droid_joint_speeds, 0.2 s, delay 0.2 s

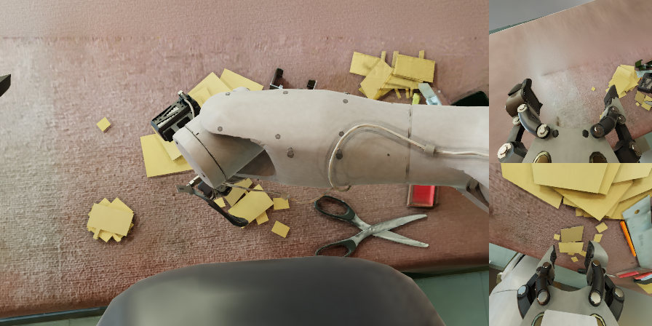R joints 7 -79 -16 -92 11 42 70, 345 16 56, 0 0 -100, 62 -78 -1, 57. L joints 79 -54 -112 -126 38 -6 -76, 459 344 262, 81 -21 -55, -27 -96 -2, 121. Camera 184 3 928, 21 -1 -98, -3 -100 0

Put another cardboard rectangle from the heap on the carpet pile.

[-0.19, -0.04, -0.06, 0.12, -0.04, 0.02, -0.15, 0.52, 0.00, 0.00, 0.00, 0.00, 0.00, 0.00, 0.00, 0.00]
